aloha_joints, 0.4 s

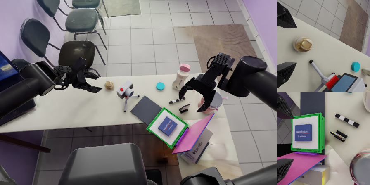R joints 38 -114 -31 -100 153 31 -79, 361 -312 212, -26 23 -94, -66 -75 0, 84. L joints -87 49 -102 -83 58 22 -36, 562 139 85, 22 -61 -76, -94 -33 0, 75. Camera 81 -72 919, 45 -2 -89, -4 -100 0
[-1.526, 0.852, -1.783, -1.445, 1.017, 0.384, -0.630, 0.73, 0.670, -1.989, -0.537, -1.737, 2.666, 0.538, -1.374, 0.81]

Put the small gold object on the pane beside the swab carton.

[-1.482, 0.783, -1.784, -1.377, 1.013, 0.357, -0.609, 0.74, 0.670, -1.989, -0.537, -1.737, 2.666, 0.538, -1.374, 0.82]
